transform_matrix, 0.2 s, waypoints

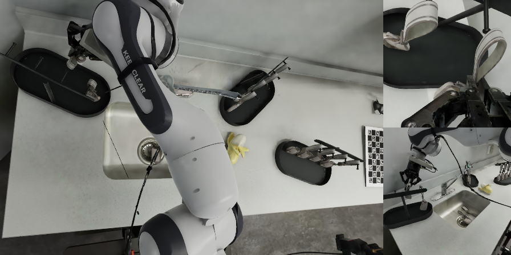R 758 265 315, -12 59 -80, 31 79 53, 9. Camera 441 204 1018, 15 -36 -92, -4 -93 36
matrix: -0.944 0.308 -0.118 0.758 0.185 0.790 0.585 0.265 0.273 0.531 -0.802 0.315; gripper: 0.009

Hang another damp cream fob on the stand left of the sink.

matrix: -0.946 0.305 -0.110 0.750 0.185 0.787 0.589 0.272 0.267 0.536 -0.801 0.312; gripper: 0.000
